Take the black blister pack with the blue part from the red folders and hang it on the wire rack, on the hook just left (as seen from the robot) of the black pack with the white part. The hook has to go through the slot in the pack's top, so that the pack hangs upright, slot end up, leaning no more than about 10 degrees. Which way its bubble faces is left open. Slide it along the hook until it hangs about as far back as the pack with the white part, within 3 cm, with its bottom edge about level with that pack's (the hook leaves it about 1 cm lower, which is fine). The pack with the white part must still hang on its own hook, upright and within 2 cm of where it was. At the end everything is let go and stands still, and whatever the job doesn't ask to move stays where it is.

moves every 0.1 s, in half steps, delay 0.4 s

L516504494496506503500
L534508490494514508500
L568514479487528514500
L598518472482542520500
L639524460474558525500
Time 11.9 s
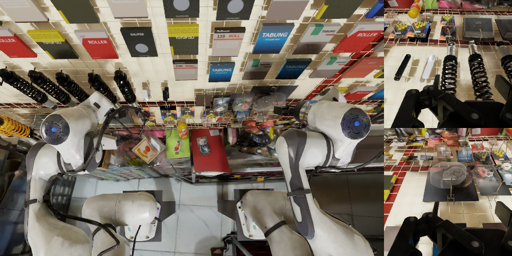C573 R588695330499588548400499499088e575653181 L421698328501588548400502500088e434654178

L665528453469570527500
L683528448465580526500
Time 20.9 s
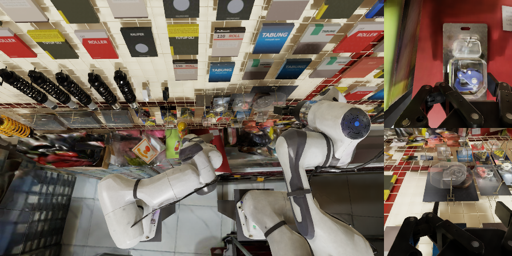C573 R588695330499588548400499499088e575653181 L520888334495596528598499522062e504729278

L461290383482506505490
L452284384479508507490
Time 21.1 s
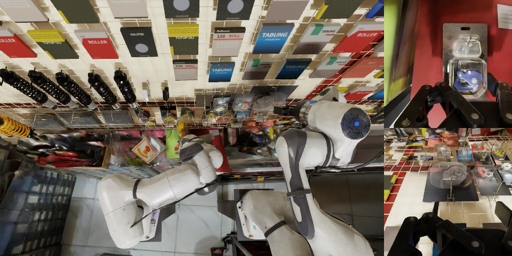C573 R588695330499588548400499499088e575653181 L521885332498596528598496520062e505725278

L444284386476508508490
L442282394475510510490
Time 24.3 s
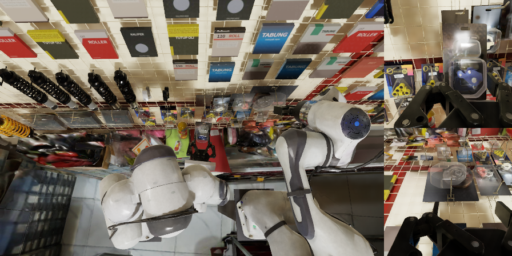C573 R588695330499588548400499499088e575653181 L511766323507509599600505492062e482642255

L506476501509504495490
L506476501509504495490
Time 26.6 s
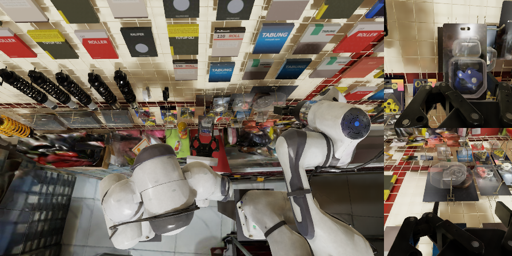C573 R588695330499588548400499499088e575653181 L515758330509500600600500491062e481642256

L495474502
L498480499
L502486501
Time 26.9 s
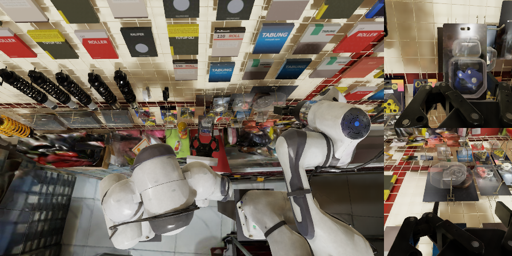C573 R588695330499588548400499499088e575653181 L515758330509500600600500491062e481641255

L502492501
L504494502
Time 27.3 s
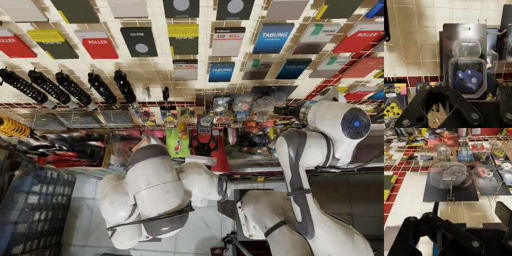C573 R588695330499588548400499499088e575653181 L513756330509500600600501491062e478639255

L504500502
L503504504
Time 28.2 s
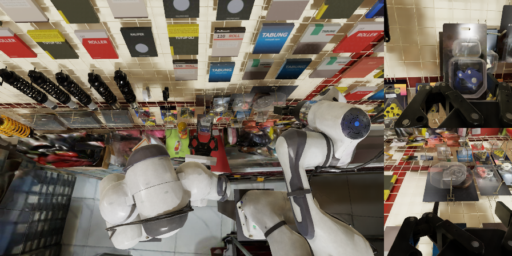C573 R588695330499588548400499499088e575653181 L513755330510500600600501490062e477639255

L505520504
L505520504
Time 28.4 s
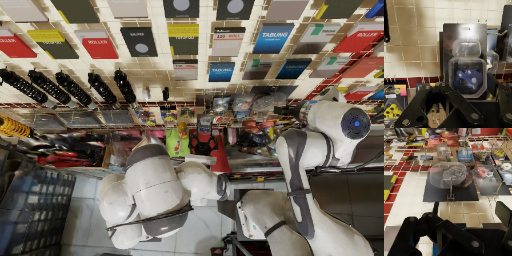C573 R588695330499588548400499499088e575653181 L513755331509500600600501491062e477639255

L505518504
L506516505
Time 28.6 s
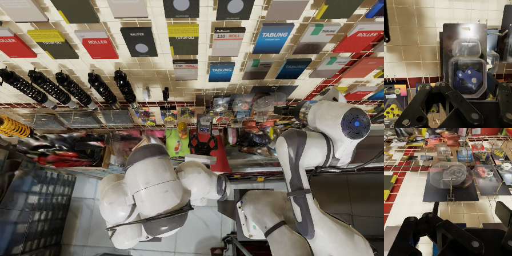C573 R588695330499588548400499499088e575653181 L513755331509500600600501491062e477639255

L506516505
L506516505
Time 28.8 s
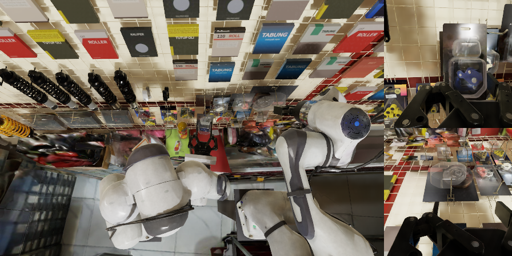C573 R588695330499588548400499499088e575653181 L513756331510500600600502490062e477639255

L505520507
L507524508
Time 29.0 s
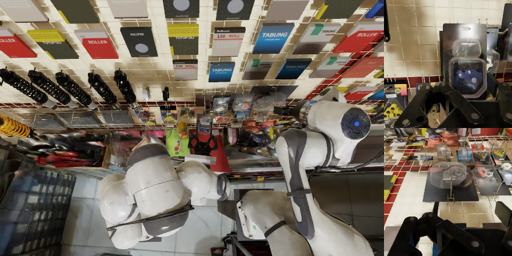C573 R588695330499588548400499499088e575653181 L513756331510501600600502490062e478639255

L506526510
L508528511
L508526511
L507522508
L507520508
L506516505
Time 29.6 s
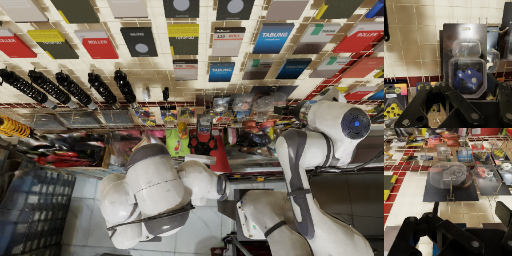C573 R588695330499588548400499499088e575653181 L513757331510501600599502490062e478640255

L506516505
L506516505
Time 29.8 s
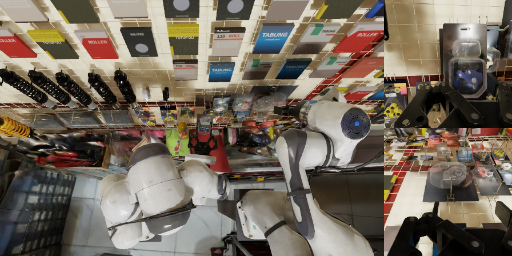C573 R588695330499588548400499499088e575653181 L513757331510501600599503490062e479640256

L506516505
L506516505
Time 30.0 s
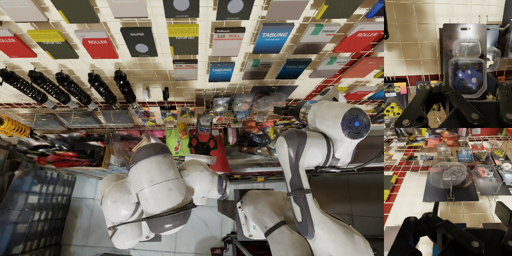C573 R588695330499588548400499499088e575653181 L513758331510501600599503490062e479640256

L506516510
L506516512
L502512514
L502512514
L500514518
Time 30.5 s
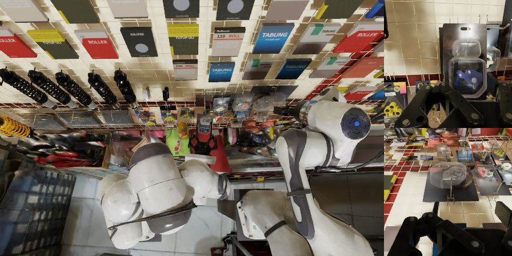C573 R588695330499588548400499499088e575653181 L513758332510501600600502490062e480641256

L499514520
L500516522
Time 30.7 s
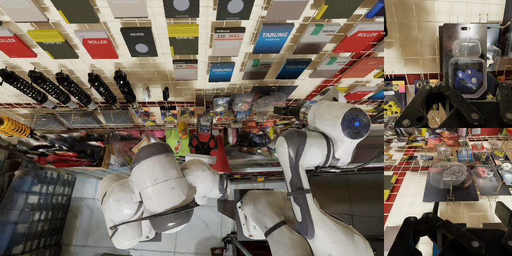C573 R588695330499588548400499499088e575653181 L513759332510500600600501490062e481642257

L500518522
L501510521505498498490
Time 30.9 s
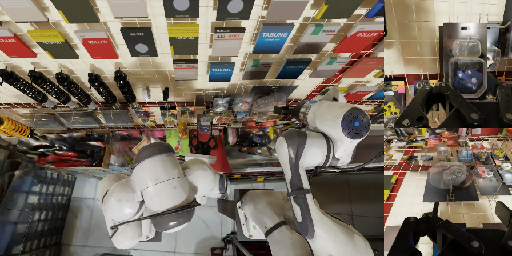C573 R588695330499588548400499499088e575653181 L514759332510500600600501490062e481642257

L504504520508500497490
L504502524515500496490
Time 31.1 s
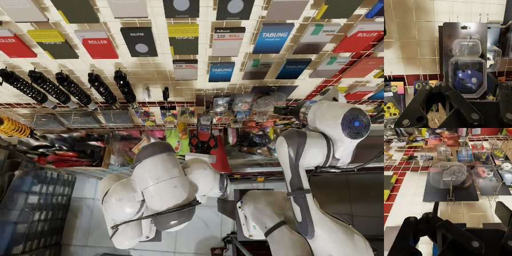C573 R588695330499588548400499499088e575653181 L513759334510500600600501490062e482643258

L504502529520500496490
L502506537523500498490
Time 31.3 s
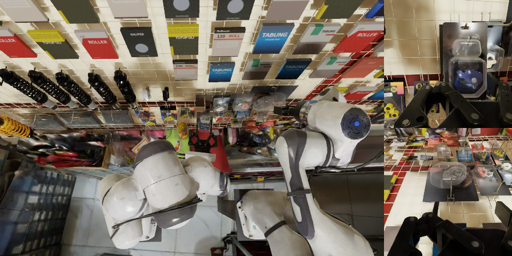C573 R588695330499588548400499499088e575653181 L513760335509500600600501491062e482643259

L504512542526500497490
L505514545528500498490
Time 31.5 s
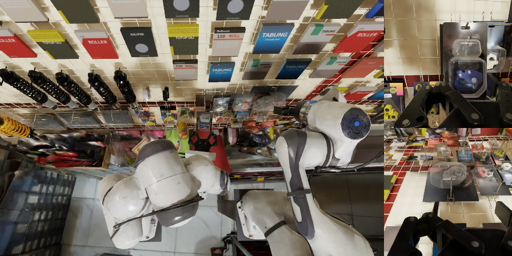C573 R588695330499588548400499499088e575653181 L513760337509498600600501491062e483644259

L506514547530500497490
L506514547530500497490
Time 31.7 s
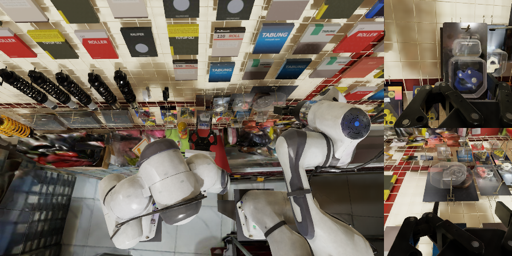C573 R588695330499588548400499499088e575653181 L513760339509493599600501491062e486647261

L508512548530502497490
L509510546530502497490
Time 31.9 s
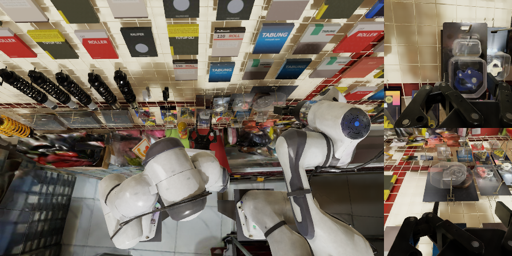C573 R588695330499588548400499499088e575653181 L513760342509487599600501491062e489650262

L507508546530502497490
L506506538525500499490
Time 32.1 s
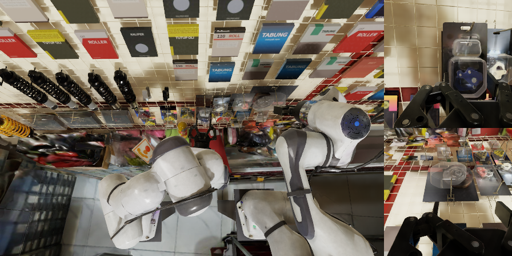C573 R588695330499588548400499499088e575653181 L513760346508480598600500491062e493655265

L505506531519500498490
L504504520512500499490
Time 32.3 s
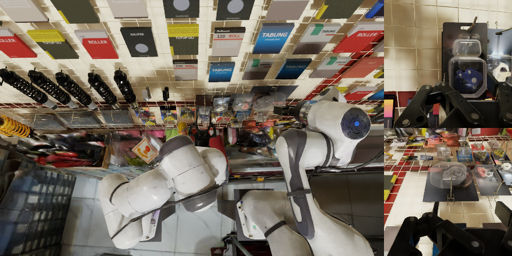C573 R588695330499588548400499499088e575653181 L513761349509473596600500491062e497661267

L505500509507500499490
L504498502
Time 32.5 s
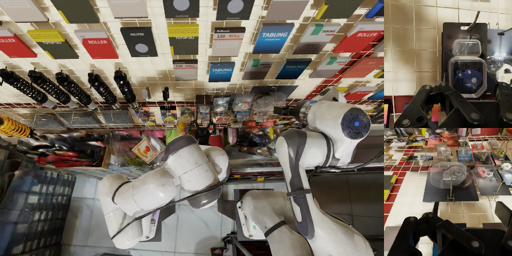C573 R588695330499588548400499499088e575653181 L513761353509466594600500491062e500666269

L501496498
L499496497
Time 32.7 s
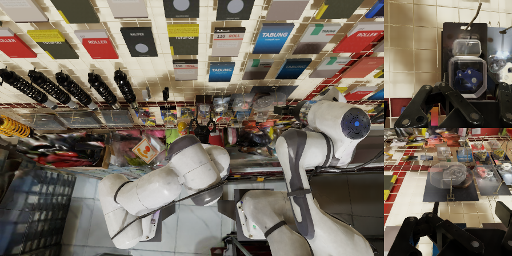C573 R588695330499588548400499499088e575653181 L513762355508463592600501491062e501670270

L499496497
L499496497
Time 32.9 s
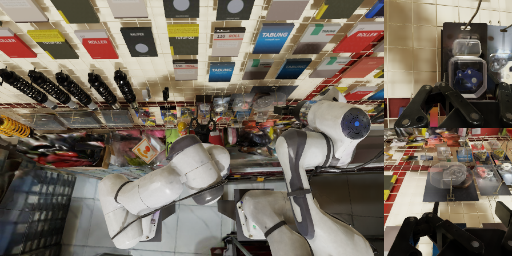C573 R588695330499588548400499499088e575653181 L514762356508461592600501491062e502672270

L499496497
hold
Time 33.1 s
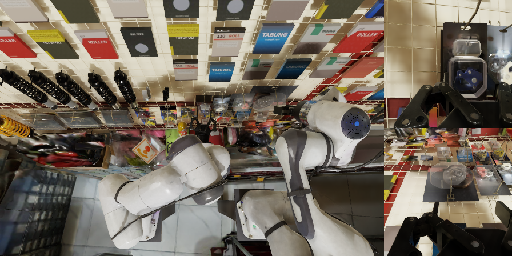C573 R588695330499588548400499499088e575653181 L514762356508461592600500491062e502672270

hold
hold
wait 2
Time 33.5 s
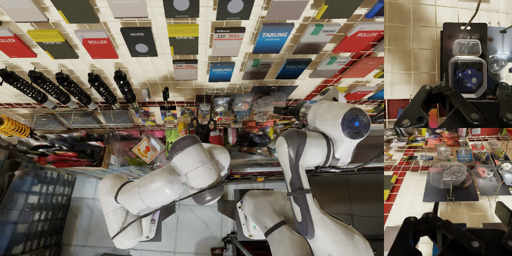C573 R588695330499588548400499499088e575653181 L514761356508461592600500491062e502672270

hold
hold
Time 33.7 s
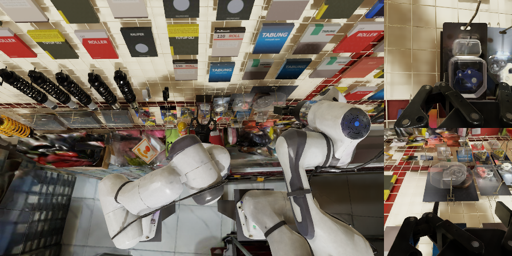C573 R588695330499588548400499499088e575653181 L514761356508460591600501491062e502672270

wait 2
L499500497500500500514
L499500497500500500511
L499500497500500500511
L499500497500500500507
L497502492
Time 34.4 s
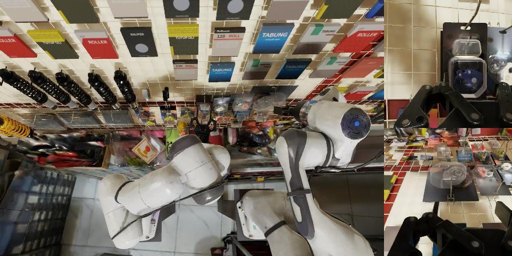C573 R588695330499588548400499499088e575653181 L514761356509460591600501491062e502672270

L495500487
L491496467
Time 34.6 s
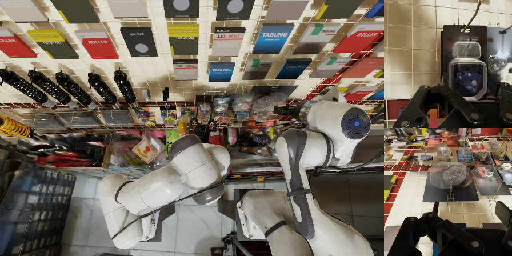C573 R588695330499588548400499499088e575653181 L514761356509460591600501491070e502672270

L487494449
L484494423
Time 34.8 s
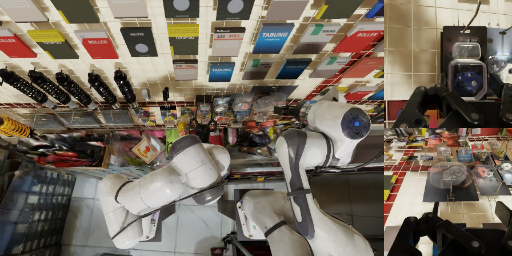C573 R588695330499588548400499499088e575653181 L514761356509460591600501491073e502672270

L482494403
L483492392498498499515
L483492388498498499515
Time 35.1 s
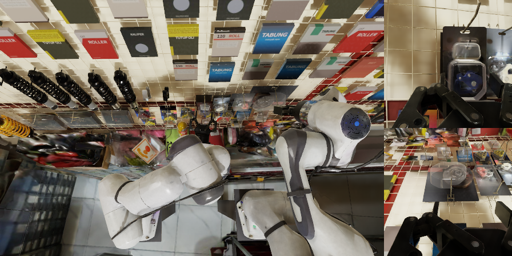C573 R588695330499588548400499499088e575653181 L514761355509459591600501490073e502672270

L483490396498498499515
L483490407
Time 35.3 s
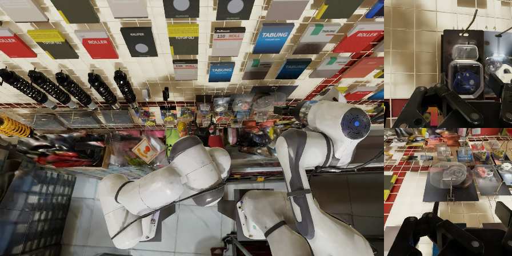C573 R588695330499588548400499499088e575653181 L513761351509459591599501490073e503672269

L481488429
L481490447
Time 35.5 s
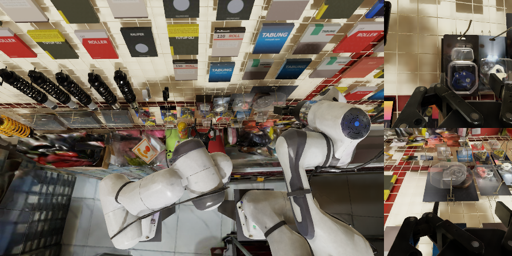C573 R588695330499588548400499499088e575653181 L513761343510459591599501490080e504672266

L483490467
L485490481
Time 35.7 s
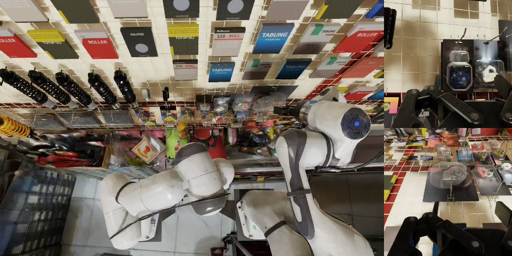C573 R588695330499588548400499499088e575653181 L512762336510459591599501489088e505672263

L486490489
L486490491
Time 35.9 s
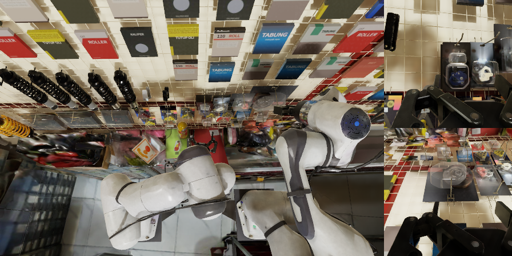C573 R588695330499588548400499499088e575653181 L512761330510459591599501489088e506672261

L489490490
L495490493
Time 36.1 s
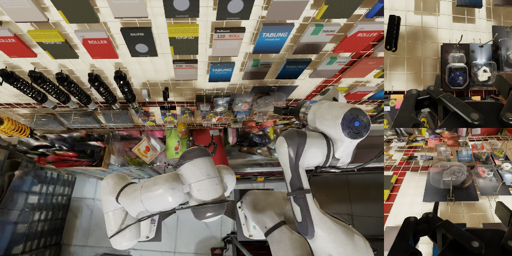C573 R588695330499588548400499499088e575653181 L512761329511459591599501489088e506672260

L496490494
L497490496
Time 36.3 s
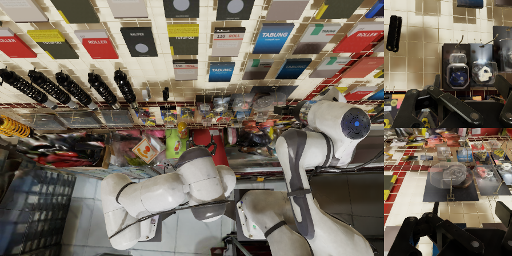C573 R588695330499588548400499499088e575653181 L511761328510459591599501490088e506672260

L497490496
L497490496
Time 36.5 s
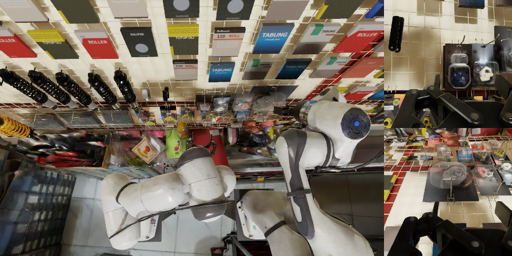C573 R588695330499588548400499499088e575653181 L511761328509459591600501490088e506672260

L497490496
L497490496
L498490495
L500490496
L501492498
L500496500
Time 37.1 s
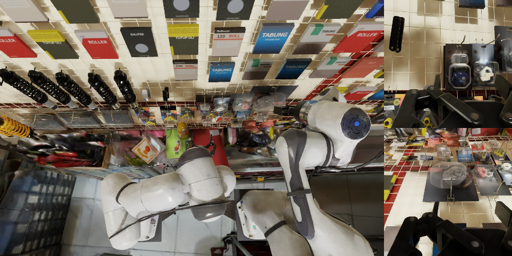C573 R588695330499588548400499499088e575653181 L510761328509459591600501490088e506672260

hold
hold
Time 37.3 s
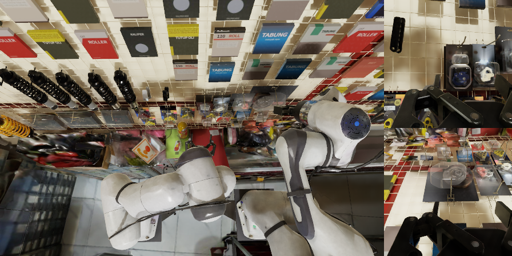C573 R588695330499588548400499499088e575653181 L510761328509459591600500491088e506672260

hold
hold
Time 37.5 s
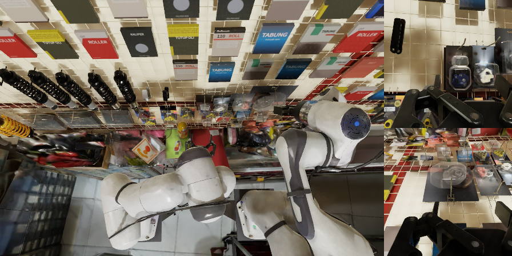C573 R588695330499588548400499499088e575653181 L510760327509459591600500490088e506671260

done
